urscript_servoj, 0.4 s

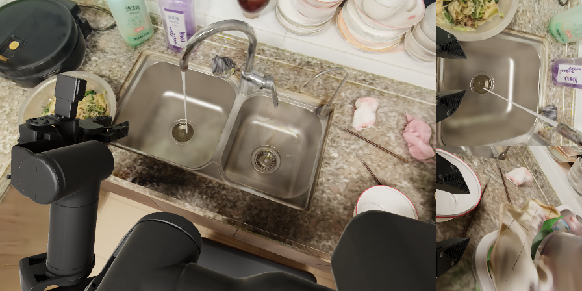R joints 68 -30 -37 -152 -85 28 -21, 283 -303 118, 75 17 -64, -18 -88 -45, 64. L joints 24 26 46 -143 -31 89 -84, 272 509 159, 62 -2 -79, 2 -100 4, 45. Camera 61 159 800, 35 13 -93, 33 -94 0
servoj([1.1814, -0.5188, -0.6443, -2.6446, -1.4861, 0.4861, -0.3578]) # right
rq_move(105) # right
servoj([0.4144, 0.4527, 0.8091, -2.5033, -0.5383, 1.5584, -1.4626]) # left
rq_move(149) # left

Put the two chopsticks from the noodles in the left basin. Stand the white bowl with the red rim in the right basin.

servoj([1.1144, -0.8691, -0.8070, -2.6252, -2.1610, 0.5568, -0.9069]) # right
rq_move(120) # right
servoj([0.4049, 0.6446, 0.8240, -2.1199, -0.8707, 1.5600, -1.8103]) # left
rq_move(151) # left
